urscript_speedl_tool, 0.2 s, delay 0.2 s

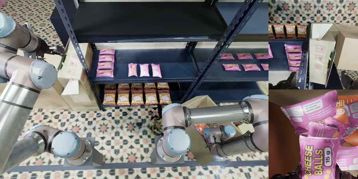R 737 1266 278, 22 97 0, -31 7 95, 63. L -384 514 511, -2 87 50, -100 1 -5, 88. Camera 1507, 2 85 53, 100 -2 0

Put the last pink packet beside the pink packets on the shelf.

speedl(in_tool([-0.003, 0.001, -0.007, 0.00, 0.00, 0.00]), a=5) # right
rq_move(72) # right
speedl(in_tool([0.000, 0.000, 0.000, 0.00, 0.00, 0.00]), a=5) # left
rq_move(0) # left
